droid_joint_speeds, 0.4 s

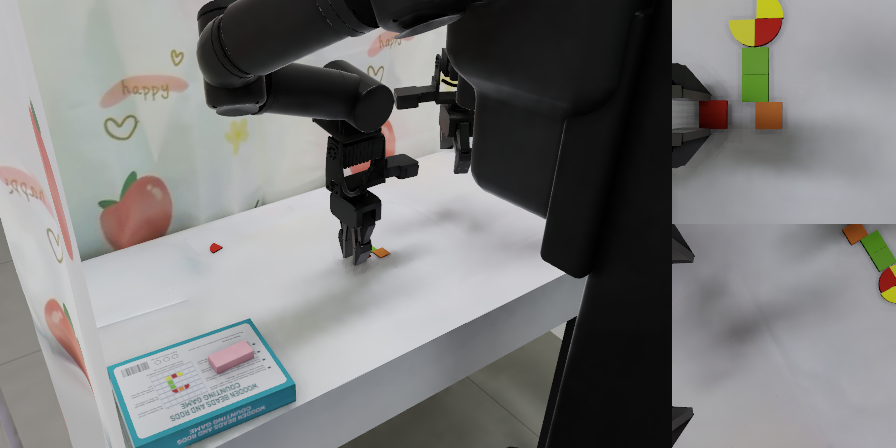R joints -21 -38 56 -113 55 89 92, 338 -223 109, 0 1 -100, 86 -51 0, 106. L joints -63 18 -106 -98 50 71 -6, 304 48 26, 0 0 -100, -100 1 0, 24. Camera -466 644 674, 69 -50 -52, -59 -81 0

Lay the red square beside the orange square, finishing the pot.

[0.03, -0.03, -0.03, -0.03, -0.01, -0.02, 0.00, 0.01, 0.04, -0.06, 0.02, 0.05, 0.01, 0.02, 0.03, 0.82]
